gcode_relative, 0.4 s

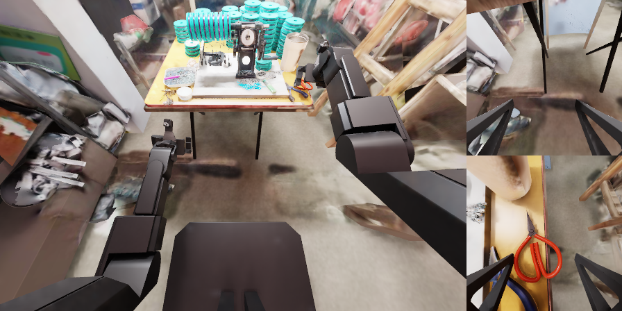R 790 -290 11, 51 1 -86, -5 -100 -5, 99. L 604 272 -122, 82 9 -56, 2 -99 -13, 99. Base. Camera 218 26 401, 50 0 -86, 0 -100 0

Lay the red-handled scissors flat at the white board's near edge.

T1 G91 G1 X0.5 Y1.7 Z-0.3 A0.2 B0.1 C0.1 S99.2
M100 (base) 0.0 0.0 -0.1
